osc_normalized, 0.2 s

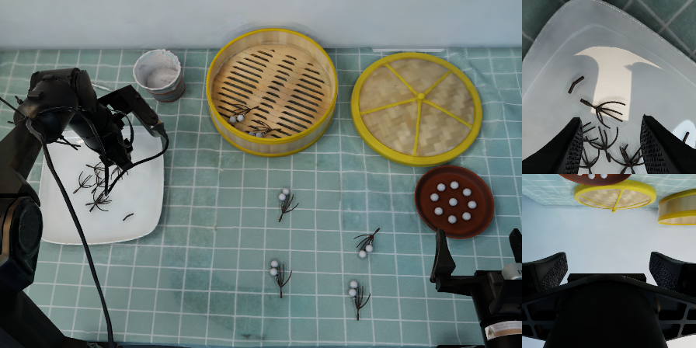R 180 -295 167, 96 -1 -27, 0 100 -3, 99. L 361 286 85, 6 -2 -100, -76 -65 -3, 38. Camera -1 0 855, 38 3 -92, 1 -100 -3

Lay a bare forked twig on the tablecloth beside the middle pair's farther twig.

[0.000, 0.000, 0.000, 0.000, 0.000, 0.000, -1.00, -0.130, 0.265, -0.055, 0.014, 0.051, 0.075, 0.23]
